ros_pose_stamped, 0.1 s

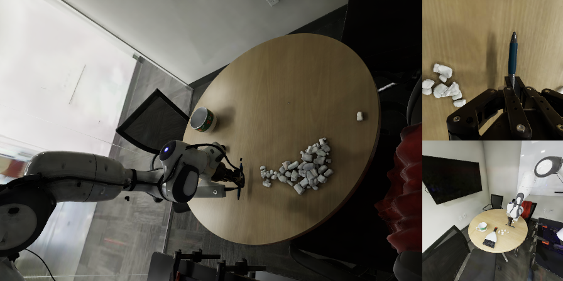R 498 -59 37, -2 0 -100, 0 100 0, 10. Camera 291 -615 741, 37 67 -64, 12 -72 -68
pose: {position: {x: 0.4985, y: -0.0588, z: 0.0371}, orientation: {x: 0.000, y: -1.000, z: -0.001, w: 0.009}}
gripper: {position: 0.0102}

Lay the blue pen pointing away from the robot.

pose: {position: {x: 0.5019, y: -0.0621, z: 0.0189}, orientation: {x: 0.008, y: -1.000, z: 0.000, w: 0.004}}
gripper: {position: 0.0003}
